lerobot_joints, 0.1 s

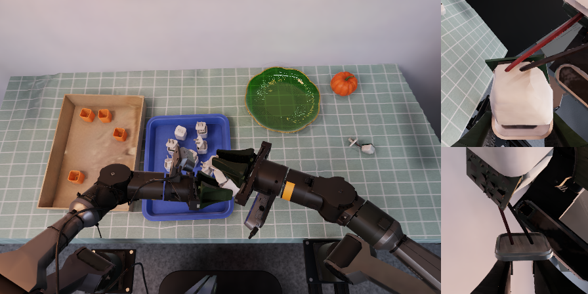R joints 42 56 -40 -80 -22 -85, 185 -9 345, 43 89 -14, -83 45 32, 13. L joints -30 75 -35 82 -62 -109, 143 -16 262, -6 -97 -22, -63 -13 76, 31. Camera -3 -2 900, 36 -1 -93, -4 -100 0
{"right_j1.pos": 42.1, "right_j2.pos": 55.9, "right_j3.pos": -39.7, "right_j4.pos": -80.3, "right_j5.pos": -21.6, "right_j6.pos": -84.9, "right_grip.pos": 14, "left_j1.pos": -30.0, "left_j2.pos": 74.9, "left_j3.pos": -35.1, "left_j4.pos": 82.1, "left_j5.pos": -62.0, "left_j6.pos": -108.7, "left_grip.pos": 31}

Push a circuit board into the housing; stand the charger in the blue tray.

{"right_j1.pos": 37.8, "right_j2.pos": 56.9, "right_j3.pos": -39.3, "right_j4.pos": -80.6, "right_j5.pos": -28.2, "right_j6.pos": -87.6, "right_grip.pos": 0, "left_j1.pos": -30.0, "left_j2.pos": 74.9, "left_j3.pos": -35.0, "left_j4.pos": 82.2, "left_j5.pos": -61.9, "left_j6.pos": -108.7, "left_grip.pos": 0}
